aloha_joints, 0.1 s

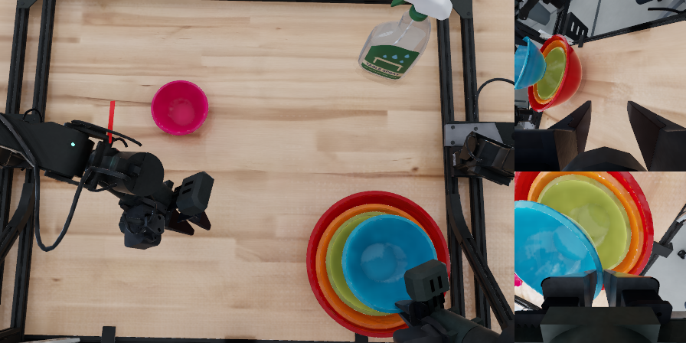R joints 67 106 96 -84 26 50, -274 -268 180, 23 37 -90, -91 -25 -34, 8. L joints -16 84 55 -12 13 66, -150 69 175, -42 -64 -64, -20 76 -62, 36. Camera -193 -28 929, 18 0 -98, 2 -100 1
[-0.271, 1.472, 0.967, -0.206, 0.234, 1.155, 0.45, 1.177, 1.855, 1.674, -1.470, 0.447, 0.879, 0.09]

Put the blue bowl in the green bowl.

[-0.271, 1.472, 0.967, -0.206, 0.234, 1.155, 0.45, 1.166, 1.854, 1.677, -1.473, 0.439, 0.868, 0.00]
